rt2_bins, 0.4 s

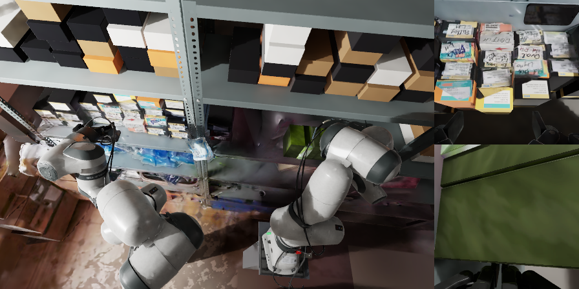R 463 -568 426, 89 31 -34, 36 -2 93, 9. L 348 522 685, 85 0 -52, 0 100 0, 89. Camera -181 19 1520, 49 2 -87, 7 -100 2

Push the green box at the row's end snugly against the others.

0 128 133 128 128 128 128 231 128 128 128 128 128 128 0
